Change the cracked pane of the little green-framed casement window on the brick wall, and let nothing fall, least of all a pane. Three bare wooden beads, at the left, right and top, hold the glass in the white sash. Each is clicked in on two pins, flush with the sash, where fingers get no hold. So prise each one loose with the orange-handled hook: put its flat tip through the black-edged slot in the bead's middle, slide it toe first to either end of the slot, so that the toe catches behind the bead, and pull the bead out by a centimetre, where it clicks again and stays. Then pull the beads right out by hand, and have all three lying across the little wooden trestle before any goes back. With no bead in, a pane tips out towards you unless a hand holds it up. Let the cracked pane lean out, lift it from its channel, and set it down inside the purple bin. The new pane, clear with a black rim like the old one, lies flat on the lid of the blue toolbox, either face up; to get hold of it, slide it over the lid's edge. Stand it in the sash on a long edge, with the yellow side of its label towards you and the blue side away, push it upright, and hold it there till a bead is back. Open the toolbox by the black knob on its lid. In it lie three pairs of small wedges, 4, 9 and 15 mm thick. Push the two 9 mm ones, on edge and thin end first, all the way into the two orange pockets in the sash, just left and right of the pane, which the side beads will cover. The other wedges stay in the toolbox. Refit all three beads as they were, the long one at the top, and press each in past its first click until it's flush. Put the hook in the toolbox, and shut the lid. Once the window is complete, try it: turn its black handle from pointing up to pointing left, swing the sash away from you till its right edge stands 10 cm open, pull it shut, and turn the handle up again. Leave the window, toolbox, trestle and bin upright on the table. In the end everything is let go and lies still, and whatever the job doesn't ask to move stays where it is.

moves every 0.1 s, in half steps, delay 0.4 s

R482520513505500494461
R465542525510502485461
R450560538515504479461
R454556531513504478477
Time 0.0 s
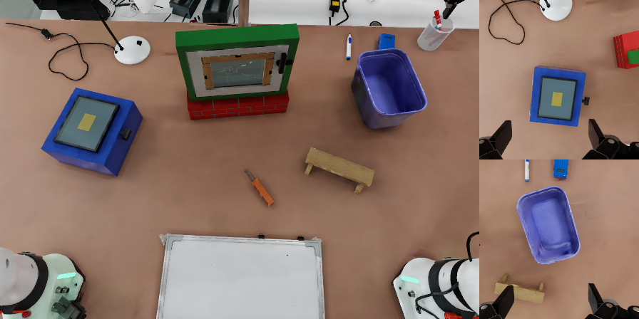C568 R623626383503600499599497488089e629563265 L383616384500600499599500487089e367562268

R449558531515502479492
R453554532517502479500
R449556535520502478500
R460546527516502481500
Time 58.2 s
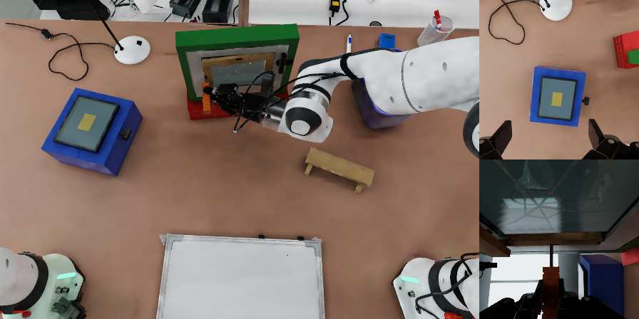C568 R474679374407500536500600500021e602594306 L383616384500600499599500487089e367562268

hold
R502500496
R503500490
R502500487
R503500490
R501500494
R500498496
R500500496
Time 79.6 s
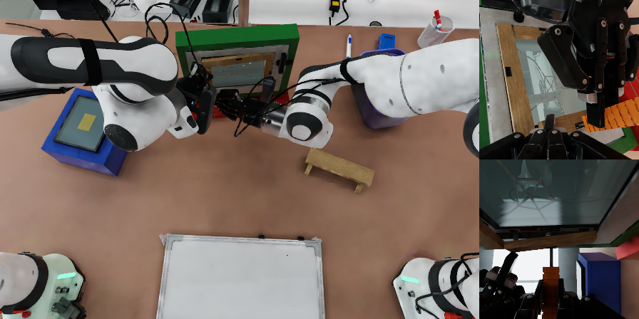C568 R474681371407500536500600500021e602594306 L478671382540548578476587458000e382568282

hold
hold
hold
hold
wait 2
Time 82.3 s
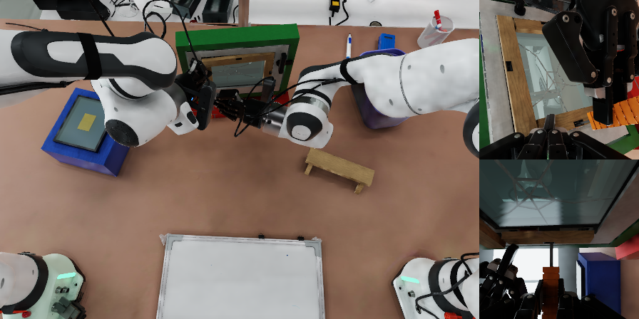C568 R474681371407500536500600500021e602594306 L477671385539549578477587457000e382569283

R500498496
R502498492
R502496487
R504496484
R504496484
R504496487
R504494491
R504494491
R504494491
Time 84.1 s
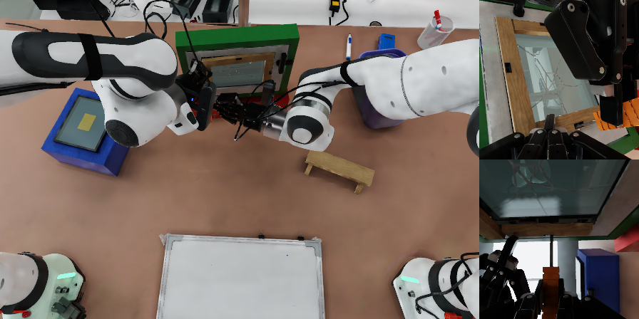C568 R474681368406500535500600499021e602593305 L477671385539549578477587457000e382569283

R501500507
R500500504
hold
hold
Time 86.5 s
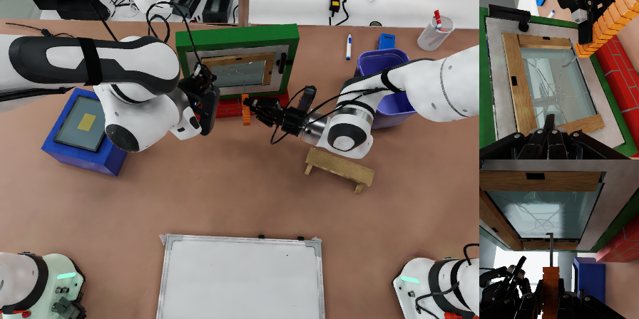C568 R505684368408499539500600504021e615584301 L482668378542549577478587457000e382568281

R566486488492492503490 L577506516500496504500
R541490498493492501490 L585510518497496505500
R519494503495492502490 L582510519497496505500
R504494506495492502490 L578508519497496505500
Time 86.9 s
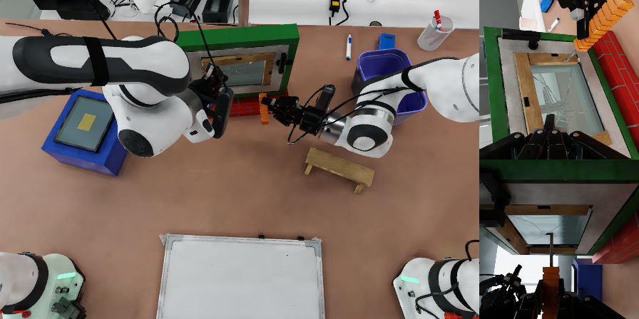C568 R518683368408499539500600502021e620581299 L491664377542547578478588458000e385569281

R496496503495492502490 L556506517
R496498500496492500490 L546506516
R496500496496492500490 L538504514
R496502494496492500490 L534500512
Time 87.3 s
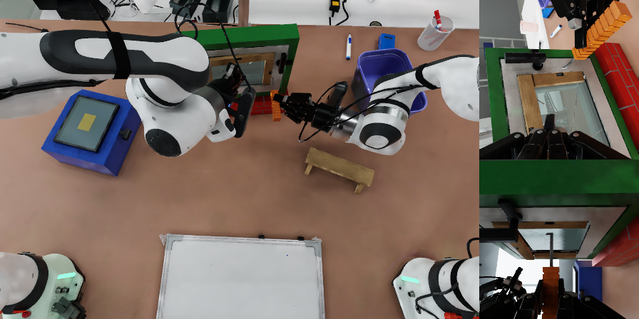C568 R523682370408498540499600502021e622580298 L503665378541547578478588458000e389573287

R496504494496492500490 L533500510
R496504494496492500490 L529500510
R497502496496494500490 L524502510
R496502498 L520502510498496504500
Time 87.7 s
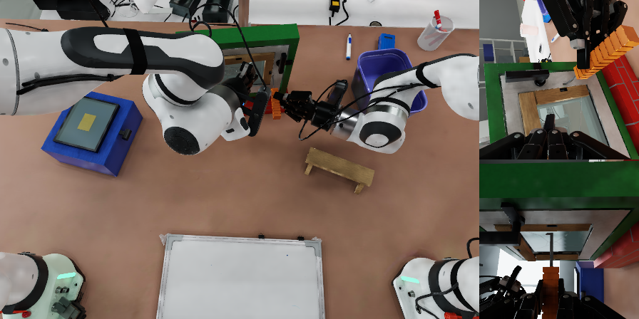C568 R523681371408498540499600502021e622580298 L510666379542547578478588458000e392576290

R496502498 L520502510498496504500
R496504498 L518502509498496504500
R496504498 L514500507497496505500
R496504498 L508500506497496505500
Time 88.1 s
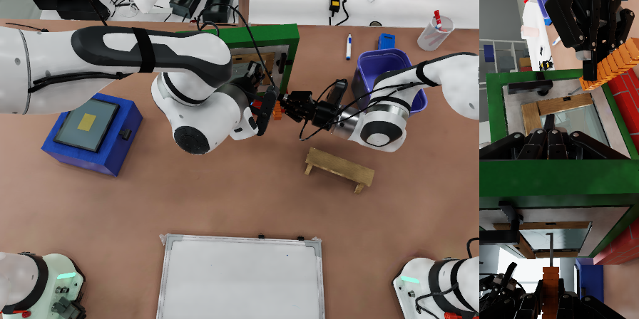C568 R523681371407498537498600500021e622580298 L514666379542547578478588458000e394578292

L504500506497496505500
L499500506497496505500
L499500506497494505500
L497500505497494505500
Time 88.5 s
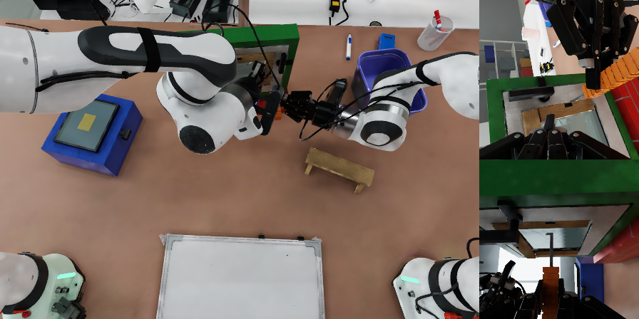C568 R523681370407499537498600500021e622580298 L517666379542547577478588458000e395579293

L499500506
hold
hold
hold
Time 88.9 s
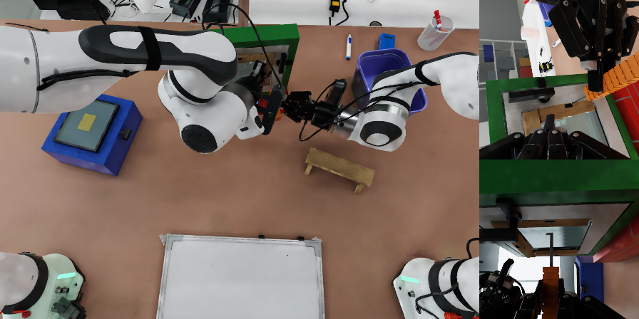C568 R523681370407499536498600500021e622580298 L517666380541548578478588457000e396580293

hold
hold
hold
hold
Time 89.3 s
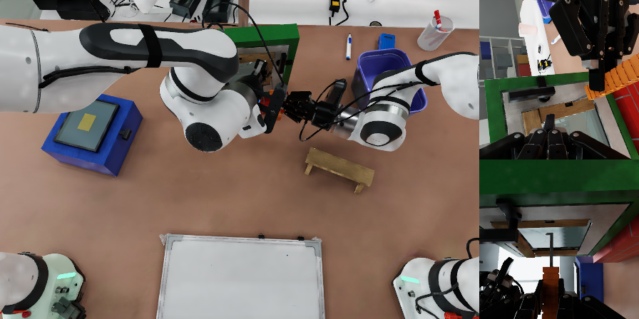C568 R523681370407499536499600500021e622580298 L517666380539549578477587457000e396580294

R498500508 L504504506
R497500514 L508510515
R496502521 L513516520
R496502525 L517520524
R497504519 L515518519500502500500
R497504510 L515516519
R498504504 L513512518
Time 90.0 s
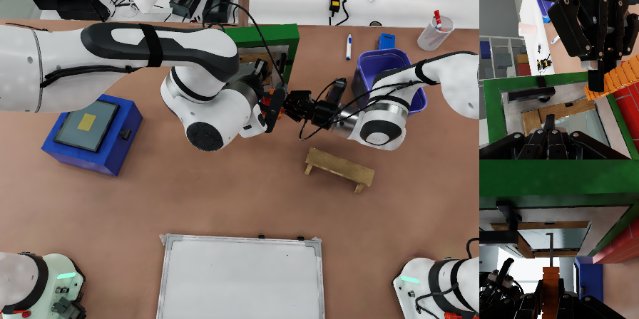C568 R523681371407499537499600500021e622580298 L517666381539549578477587457000e397581295

R498504499 L513508515
L512506517
L510506516
L509506518
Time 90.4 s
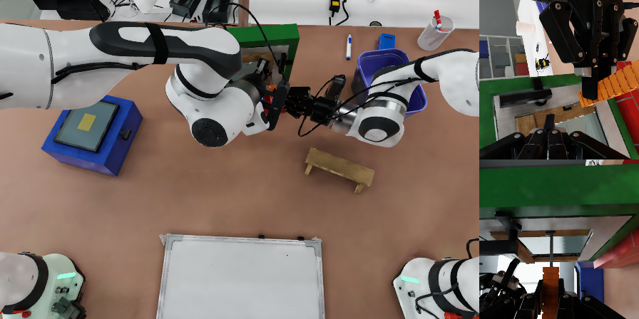C568 R522681374407499537499600500021e622581299 L519669384538550578477587456000e398584297

L508506520
L506504514
L505502512504504500500
L505500507504504500500
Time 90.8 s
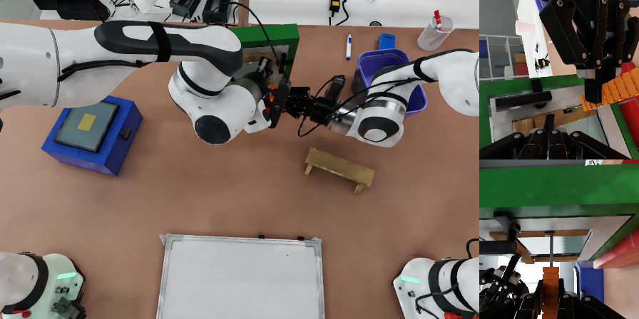C568 R522682374407499537499600500021e622581299 L520670386538550578477587455000e399585299

L504498504504504500500
L504498502504504500500
L504498502504504500500
L504498502504504500500
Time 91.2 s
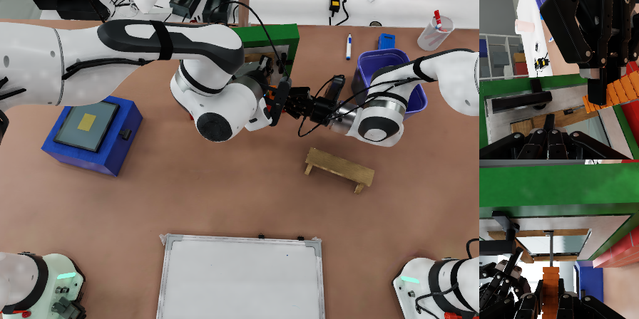C568 R522682374407499537499600499021e622581299 L520671387538550578478587455000e399586300

L504498500
L505500498
L506500496
L504500496
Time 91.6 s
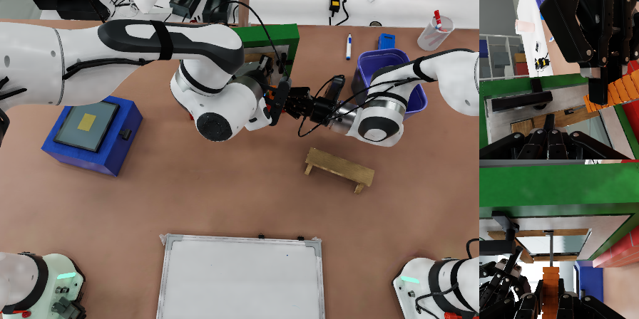C568 R522682374407499537499600499021e622581299 L520671388538549578477587457000e399587300

L504500497
hold
hold
hold
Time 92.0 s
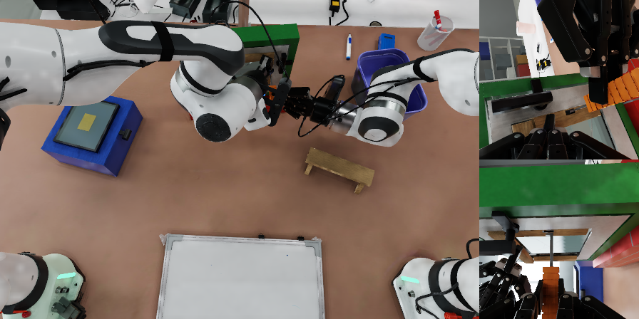C568 R522682374407499537499600499021e622581299 L520671388539549578476587458000e399587300

hold
R501500503
R499500506
R498500508
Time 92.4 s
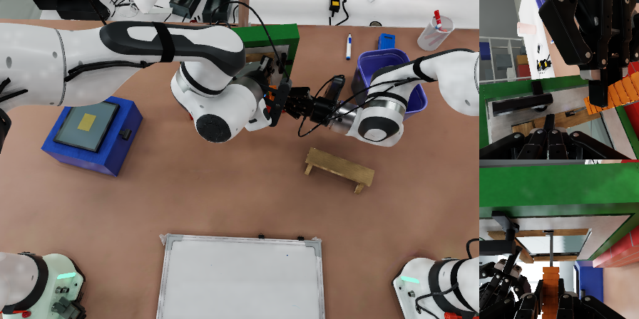C568 R522682374407499537499600499021e622581299 L521671388539549578477587457000e400587300

R499500511
R498502508
R500502504
R501504503
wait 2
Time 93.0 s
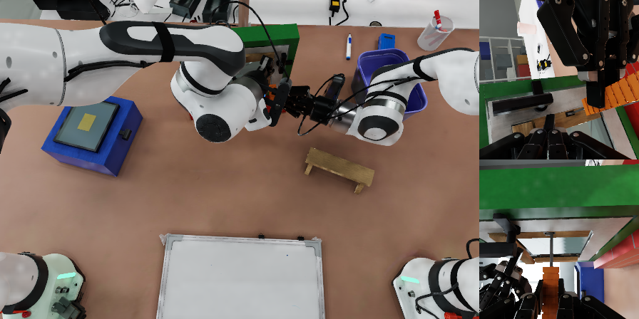C568 R522681375407499537498600500021e622581300 L521671388539549578477587457000e400587300

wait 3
R499500506
R498500513
R498500517
R496500521
R496500521
R497502514
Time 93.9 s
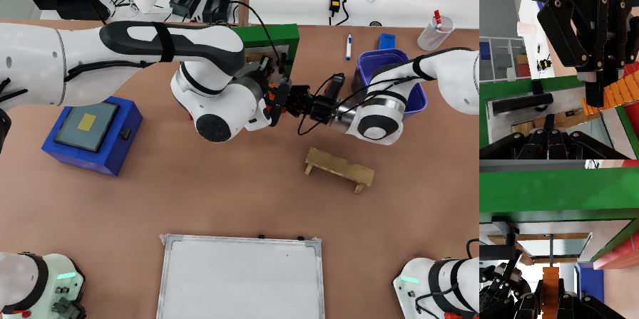C568 R522682376407499537498600500021e622582300 L521671388539549578477587457000e400587300

R498502508
R498502504
hold
hold
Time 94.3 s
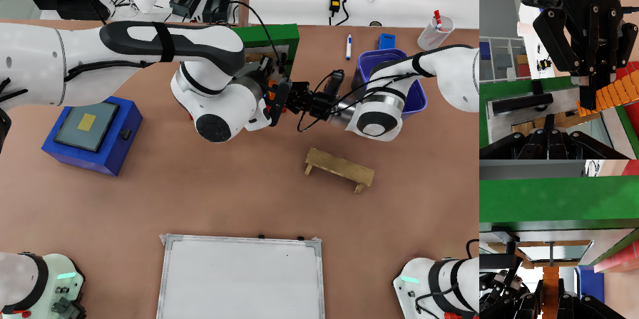C568 R522681379407499537498600500021e622583301 L521671388539549578477587457000e400587300

hold
hold
R502494501
R502488501
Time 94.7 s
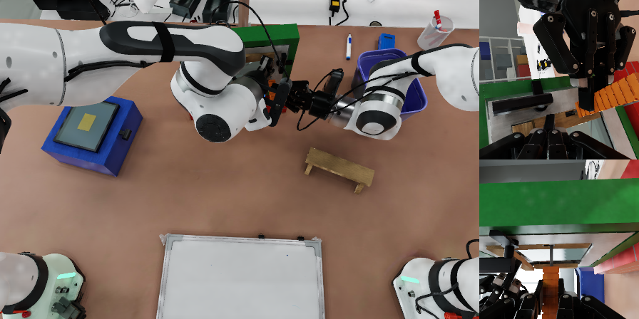C568 R522682379407499537498600499021e622583301 L521671388539549578477587457000e400587300

R502488501
R503488499
R503490499
R503490499
R503490499
R503490499
R503490499
R503490499
R503490499
R502492496
R502494496
R504496497
hold
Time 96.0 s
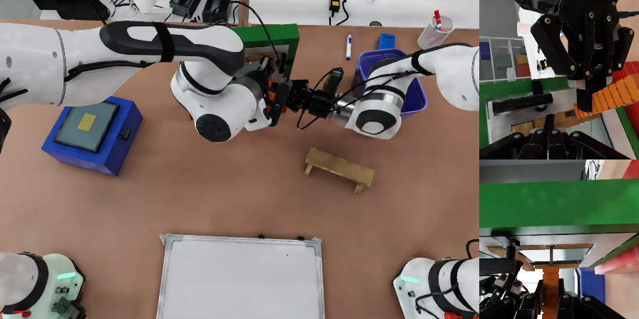C568 R522681379407499536499600499021e621583301 L521671388539549578477587457000e400587300

hold
R502504496
R501504498
R503504499
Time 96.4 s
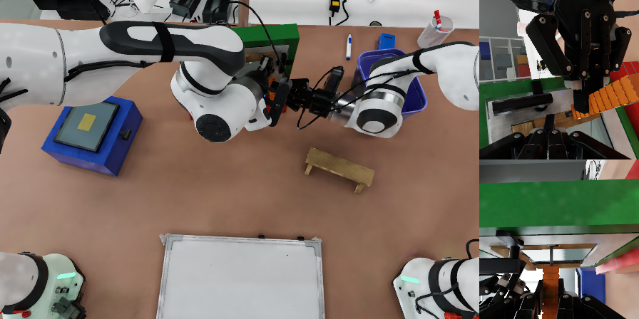C568 R522680379407499536499600500021e621582300 L521671388539549578477587457000e400587300

hold
hold
hold
hold
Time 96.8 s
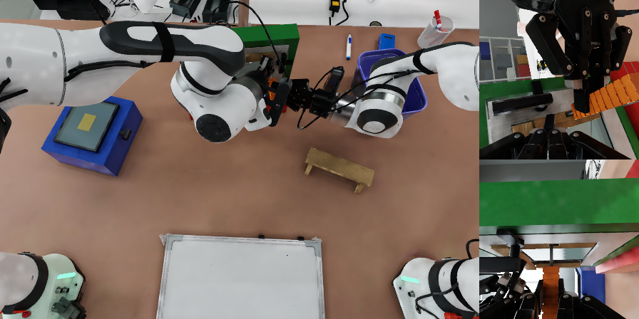C568 R522680379407499536499600500021e621582300 L521671388539549578477587457000e400587300

R502500496
R503500490
R500500487
R501498489
R500494491
R499492493
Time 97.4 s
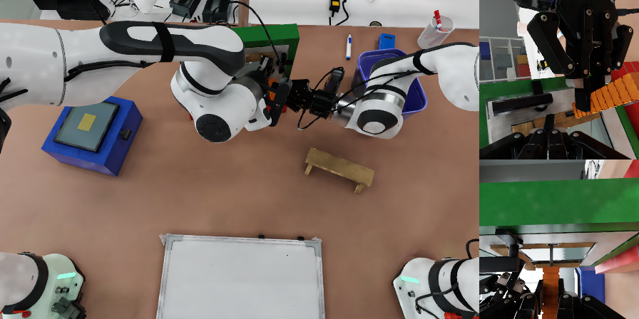C568 R522681379407499537499600499021e621582300 L521671388539549578477587457000e400587300

R500492496
R500492496
R499492497
R499494493
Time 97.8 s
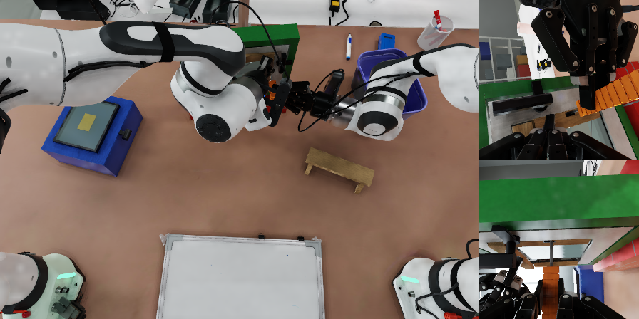C568 R522681377407500537499600498021e621582300 L521671388539549578477587457000e400587300

R500496491
R500496491
R501498494
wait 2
R499498497
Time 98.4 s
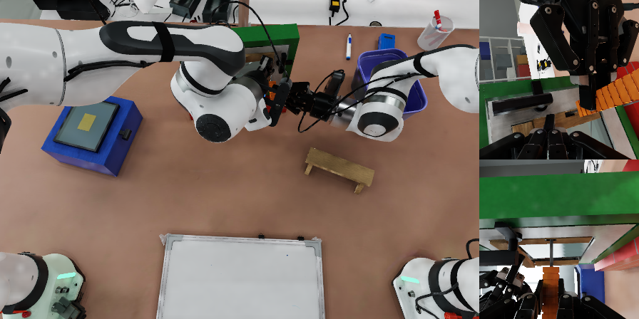C568 R522681377407499537499600499021e621581299 L521671388539549578477587457000e400587300

R501498494
R501498494
R500496496
R499496497
hold
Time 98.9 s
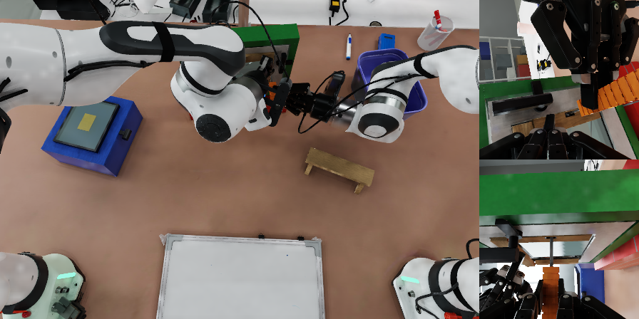C568 R522681376407499537499600499021e622581299 L521671388539549578477587457000e400587300

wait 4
R499500506
R499500515
R499502515
R497504519
R496506525
R496506530
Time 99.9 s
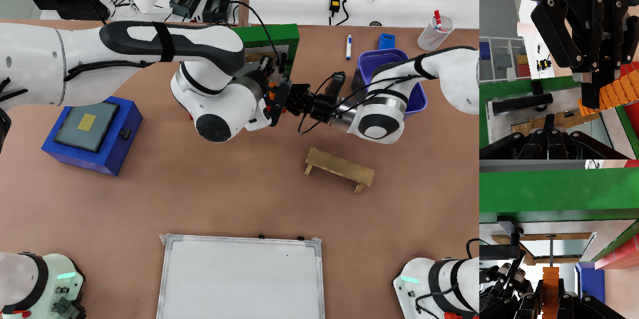C568 R522680375407499537499600500021e622581299 L521671388539549578477587457000e400587300

R496506530
R496508527
R496502527
R496496527
R496496527
R496496527
R496496527
R496496527
R496496525
R496496521
R496498513
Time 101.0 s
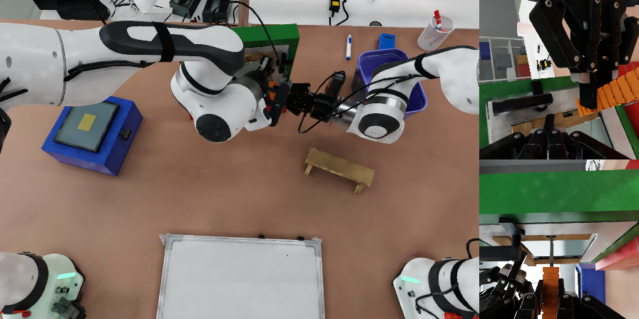C568 R522680376407499537499600500021e622581299 L521671388539549578477587457000e400587300

R496498507
R499506497
R499506497
R500506491
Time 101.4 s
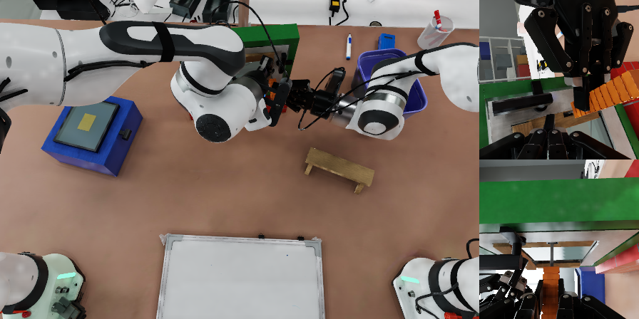C568 R522679379407499537499600500021e622581299 L521671388539549578477587457000e400587300

R500506487
R500506482
R500506482
R500506482
R500506482
R500506482
R500506482
R500506482
R501506480
R503506481
R504506487
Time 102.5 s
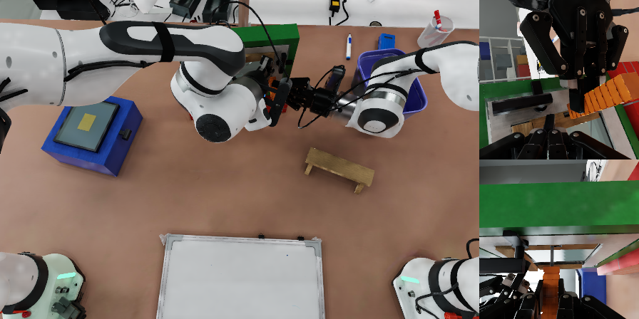C568 R522679379407499537499600500021e622581299 L521671388539549578477587457000e400587300

R504506488
R504506488
R504506488
R504506487
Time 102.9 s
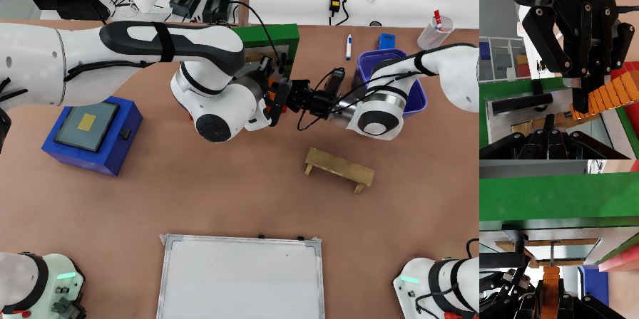C568 R522679378407498536497600499021e622581299 L521671388539549578477587457000e400587300

R504506484
R503504486
R501500494
hold
hold
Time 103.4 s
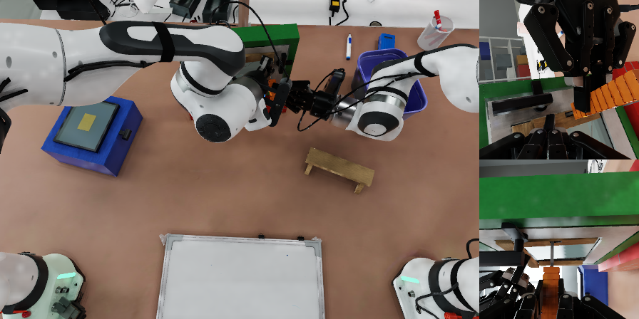C568 R522680376407498536498600500021e622581299 L521671388539549578477587457000e400587300

hold
hold
hold
hold
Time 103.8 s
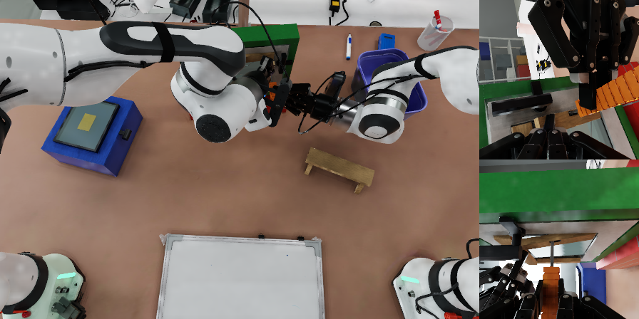C568 R522680375407498537498600500021e622581299 L521671387539549578477587457000e400587300

hold
hold
hold
hold
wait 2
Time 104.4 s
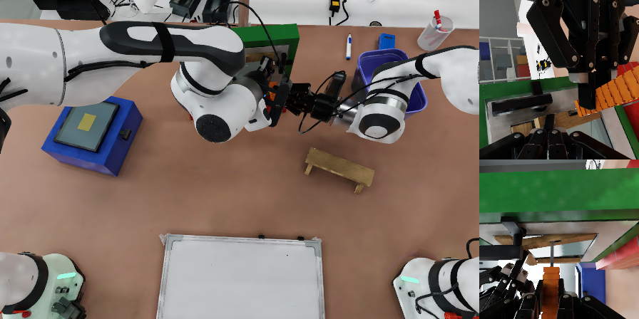C568 R522680375407499537499600500021e622580298 L521671387539549578477587457000e400587300

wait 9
R499500497
R501502494
R501502494
R501502494
R501502494
R501502494
R500502496
R501502498
hold
hold
hold
hold
hold
hold
hold
hold
R501502494 L499498506
R500502491 L497498510
R500502491 L497498510
R500502491 L498498508
R500502491 L498498508
R500502491 L498498508
R500502491 L498498508
R500502491 L498498508
R501502494 L499498506
R501502498 L500498504
L500498504
L500498504
L500498504
L500498504
L500498504
L500498504
L500498504
L500498504
R501502494 L499498506
R502502487 L498498508
R502502487 L499500506
R501504489 L500500504
R502504492
R502504492
R502504492
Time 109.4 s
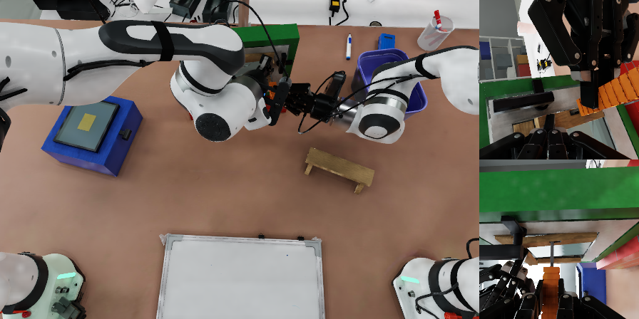C568 R522679375407498537498600499021e622580298 L520671388539548578477587457000e399587300

R502504492
R502504496 L503502499
R501504503 L502502496
R501504503 L502502496
R501504503 L502502496
R501504503 L502502496
R501504503 L502502496
R501504503 L502502496
R501504503 L502502496
R501504503 L502502496
R501504503 L502502496
R501504503 L502502496
R501504503 L502502496
R501504503 L502502496
R501504503 L502502496
L502502496
L502502496
L502502496
L502502496
L502502496
L502502496
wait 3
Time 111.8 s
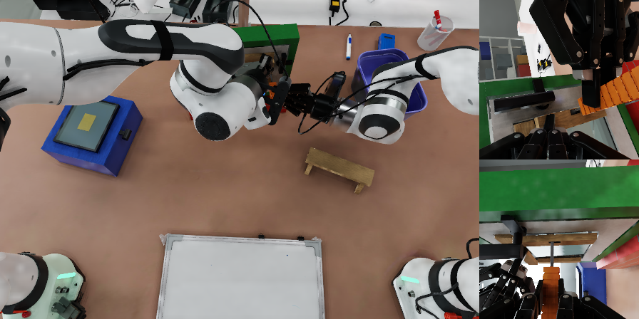C568 R522679375407499537498600499021e622580298 L520671388539548578477587457000e399587300

hold
R499502511
R497504519
R496504521
R496502521
R496500516
R496504512
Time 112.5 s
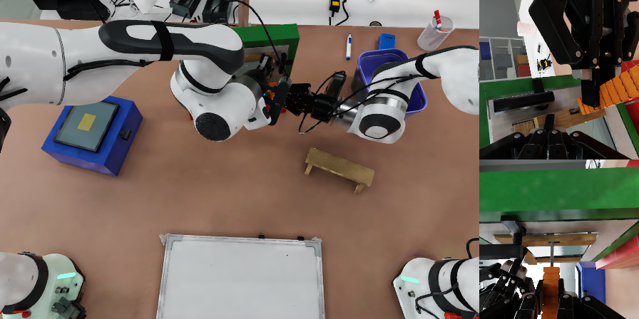C568 R522680375407499536499600500021e622580298 L520671388539548578477587458000e399587300

R497510510
R496512507
R497510501
R498504495
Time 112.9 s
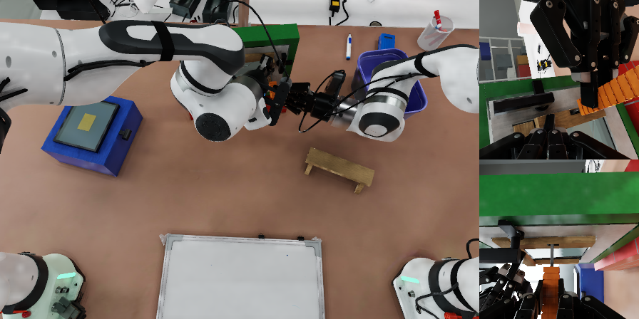C568 R522680376407499536499600500021e622581299 L521671388539548578477587458000e400587300

R499502493
R499502493
R499502493
R499502493
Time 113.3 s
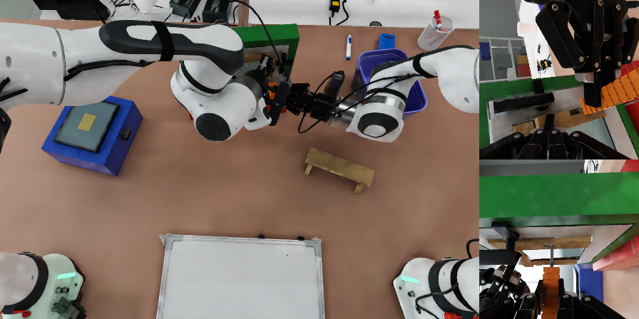C568 R522682377407499536499600499021e622582300 L521671388539548578477587458000e400587300

R499502493
R499500493
R499500493
R500500496
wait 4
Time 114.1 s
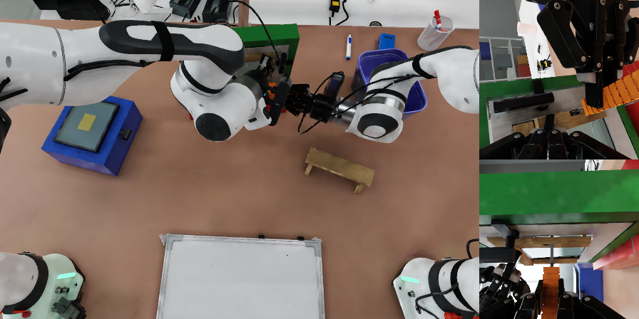C568 R522682376407499536499600500021e622582300 L521671388539549578477587457000e400587300

hold
R502500496
R503500490
R504500487
R504498482
